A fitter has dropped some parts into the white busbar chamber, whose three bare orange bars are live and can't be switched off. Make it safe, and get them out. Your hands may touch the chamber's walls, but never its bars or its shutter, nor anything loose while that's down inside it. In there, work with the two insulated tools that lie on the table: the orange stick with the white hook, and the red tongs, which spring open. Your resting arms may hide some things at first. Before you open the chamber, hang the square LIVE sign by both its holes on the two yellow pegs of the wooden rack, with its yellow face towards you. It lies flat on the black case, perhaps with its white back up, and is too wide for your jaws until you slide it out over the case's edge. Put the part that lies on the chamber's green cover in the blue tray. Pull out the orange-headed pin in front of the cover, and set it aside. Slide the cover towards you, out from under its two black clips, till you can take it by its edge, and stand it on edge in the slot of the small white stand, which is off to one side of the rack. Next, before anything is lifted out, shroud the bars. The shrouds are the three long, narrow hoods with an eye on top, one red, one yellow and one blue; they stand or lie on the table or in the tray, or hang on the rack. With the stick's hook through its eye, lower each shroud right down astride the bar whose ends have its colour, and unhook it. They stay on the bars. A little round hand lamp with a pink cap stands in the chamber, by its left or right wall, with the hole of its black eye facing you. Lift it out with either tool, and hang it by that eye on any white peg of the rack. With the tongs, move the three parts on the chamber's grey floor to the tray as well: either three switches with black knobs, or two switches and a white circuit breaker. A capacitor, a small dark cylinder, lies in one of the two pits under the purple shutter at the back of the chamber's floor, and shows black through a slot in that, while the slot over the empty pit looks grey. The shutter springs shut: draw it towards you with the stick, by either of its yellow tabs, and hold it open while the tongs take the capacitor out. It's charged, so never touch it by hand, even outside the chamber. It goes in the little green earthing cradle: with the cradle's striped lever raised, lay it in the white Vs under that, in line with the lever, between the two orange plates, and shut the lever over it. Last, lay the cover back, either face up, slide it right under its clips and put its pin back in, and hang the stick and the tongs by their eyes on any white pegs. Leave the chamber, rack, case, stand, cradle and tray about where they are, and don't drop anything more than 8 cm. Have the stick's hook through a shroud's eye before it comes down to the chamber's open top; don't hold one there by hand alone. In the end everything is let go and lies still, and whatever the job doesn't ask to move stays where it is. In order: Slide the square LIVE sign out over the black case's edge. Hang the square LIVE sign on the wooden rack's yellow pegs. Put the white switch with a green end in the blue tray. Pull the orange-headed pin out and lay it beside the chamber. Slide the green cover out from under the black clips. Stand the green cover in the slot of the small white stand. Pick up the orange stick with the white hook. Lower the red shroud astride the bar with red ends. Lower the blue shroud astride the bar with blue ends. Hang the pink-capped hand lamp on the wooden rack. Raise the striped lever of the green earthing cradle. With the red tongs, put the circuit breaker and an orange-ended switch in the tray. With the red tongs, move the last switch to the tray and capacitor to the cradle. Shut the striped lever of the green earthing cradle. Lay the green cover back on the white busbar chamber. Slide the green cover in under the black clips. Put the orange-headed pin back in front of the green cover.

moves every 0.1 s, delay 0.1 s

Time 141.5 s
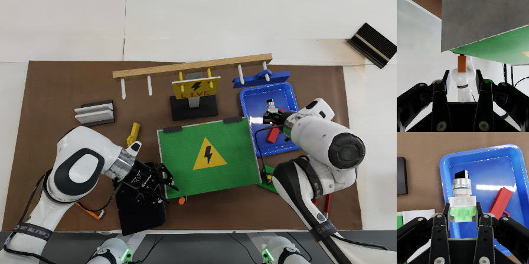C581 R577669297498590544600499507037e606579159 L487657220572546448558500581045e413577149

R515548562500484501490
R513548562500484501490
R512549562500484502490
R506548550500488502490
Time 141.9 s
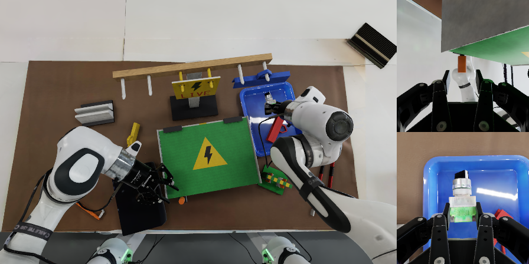C581 R586687311492590542598498521037e605585176 L487658220572546448558500581045e413577149

R498547538501491502490
R491538525501494502490
R486529516501495503490
R486517511501496503490
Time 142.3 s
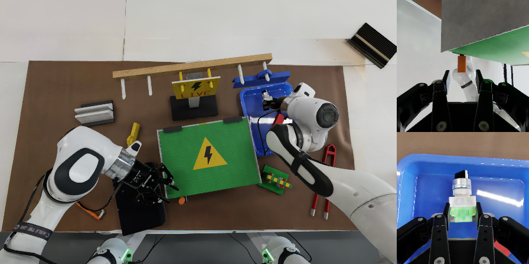C581 R588703318491590542597498526037e606593188 L487657220572546448558500581045e413577150

R488508510501497503490
R490502509501497502490
R491499509501497502490
R491496509501497502490
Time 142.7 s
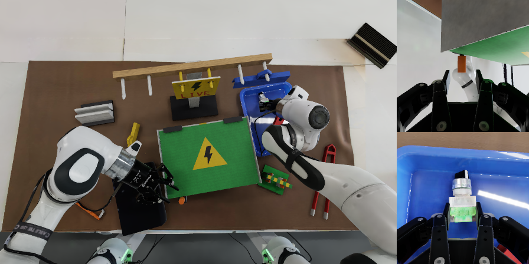C581 R587709319490590542596498526037e606596192 L487657220572546448558500581045e413577150

R490494508500497502490
R491494508500497502490
R491494508500497502490
R491494508500497502490
R491494508500497502490
R492495507500497502490
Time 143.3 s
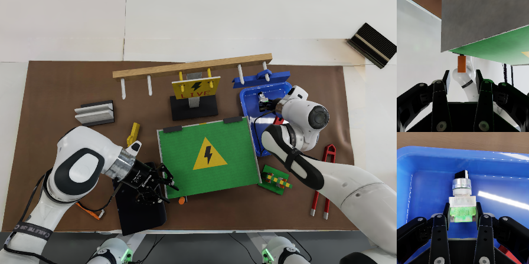C581 R587709319489590542596499527037e606596192 L487657220572546448558500581045e413577150

R494496505
R497497502
R499498501
hold
